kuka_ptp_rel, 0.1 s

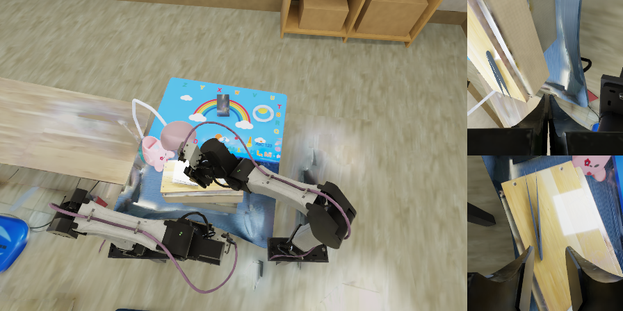R joints 55 86 60 -10 -14 -11, 213 91 258, 25 78 -58, 95 -30 0, 34. L joints -100 74 56 -70 -30 5, 55 90 237, 49 -13 -86, -83 22 -50, 0. Camera -145 -34 1086, 47 -1 -89, 2 -100 2

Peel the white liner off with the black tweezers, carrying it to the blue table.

R: PTP_REL {A1 0.09, A2 0.74, A3 0.15, A4 0.61, A5 -0.40, A6 -0.39}
R: GRIP(33.7)
